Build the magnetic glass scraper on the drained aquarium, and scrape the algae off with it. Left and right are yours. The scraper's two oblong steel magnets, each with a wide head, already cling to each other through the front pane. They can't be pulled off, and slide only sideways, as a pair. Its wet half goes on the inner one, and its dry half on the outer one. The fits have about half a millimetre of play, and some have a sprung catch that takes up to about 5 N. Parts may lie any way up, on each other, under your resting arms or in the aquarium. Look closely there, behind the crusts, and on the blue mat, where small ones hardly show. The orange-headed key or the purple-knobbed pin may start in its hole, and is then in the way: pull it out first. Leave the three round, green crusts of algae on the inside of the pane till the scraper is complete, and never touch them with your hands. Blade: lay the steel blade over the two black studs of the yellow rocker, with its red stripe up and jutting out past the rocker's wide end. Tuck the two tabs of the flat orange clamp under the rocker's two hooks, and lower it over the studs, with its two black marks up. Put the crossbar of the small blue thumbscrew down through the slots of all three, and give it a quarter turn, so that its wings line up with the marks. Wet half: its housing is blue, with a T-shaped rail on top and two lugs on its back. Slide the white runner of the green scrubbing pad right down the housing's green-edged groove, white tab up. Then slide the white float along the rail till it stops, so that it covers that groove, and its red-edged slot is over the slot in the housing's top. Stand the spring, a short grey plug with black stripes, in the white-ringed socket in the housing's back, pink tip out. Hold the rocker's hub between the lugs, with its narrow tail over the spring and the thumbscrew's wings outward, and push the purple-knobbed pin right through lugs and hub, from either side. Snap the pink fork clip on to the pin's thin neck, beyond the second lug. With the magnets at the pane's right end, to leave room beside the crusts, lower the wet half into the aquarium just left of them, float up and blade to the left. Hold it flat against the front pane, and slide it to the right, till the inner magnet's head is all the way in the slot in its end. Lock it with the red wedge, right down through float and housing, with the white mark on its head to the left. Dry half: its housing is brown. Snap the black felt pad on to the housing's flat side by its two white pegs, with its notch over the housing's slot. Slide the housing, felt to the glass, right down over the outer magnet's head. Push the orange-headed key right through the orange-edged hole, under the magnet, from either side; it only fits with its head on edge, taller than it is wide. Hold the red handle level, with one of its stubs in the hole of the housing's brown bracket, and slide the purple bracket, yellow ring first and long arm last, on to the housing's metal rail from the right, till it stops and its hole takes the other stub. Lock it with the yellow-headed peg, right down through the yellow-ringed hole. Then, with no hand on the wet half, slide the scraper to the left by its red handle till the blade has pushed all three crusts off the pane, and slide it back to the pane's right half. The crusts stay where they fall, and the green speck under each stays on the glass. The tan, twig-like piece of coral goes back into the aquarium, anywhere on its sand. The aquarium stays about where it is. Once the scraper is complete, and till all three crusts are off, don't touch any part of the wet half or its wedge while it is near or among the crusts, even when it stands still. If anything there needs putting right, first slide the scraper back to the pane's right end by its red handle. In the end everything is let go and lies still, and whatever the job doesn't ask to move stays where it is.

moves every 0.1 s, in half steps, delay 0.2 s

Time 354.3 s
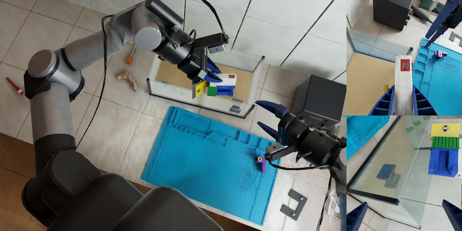C574 R567724317438547562473412540099e590670211 L536706338572566480491480402022e427675327

L516504511526520500490e524492504
L511504510520516502490e521492504
L509502506515512502490e515494502
L505502504508506502490e510498501
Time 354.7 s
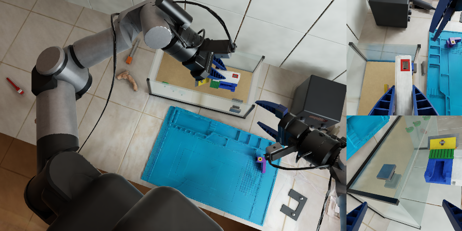C574 R567724317438547562473412540099e590670211 L538707341569571483476499403022e432673327

Le504500500
hold
hold
hold
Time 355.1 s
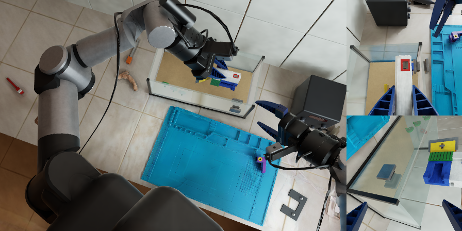C574 R567724317438547562473412540099e590670211 L539708341568572483474502404022e433675327

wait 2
L503546501e498522497
L500632500497498502490e494560487
L491662494493496504490e490568483
L488594491494496506490e491538489
L496520498
L502496499
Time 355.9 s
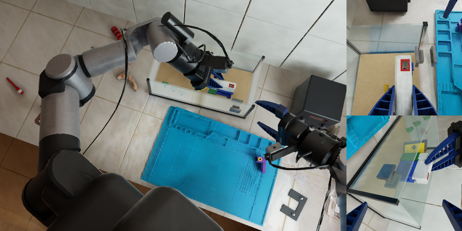C574 R567724317438547562473412540099e590670211 L538731341567573483475500403022e433682326

hold
hold
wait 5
L499500498
L499500494
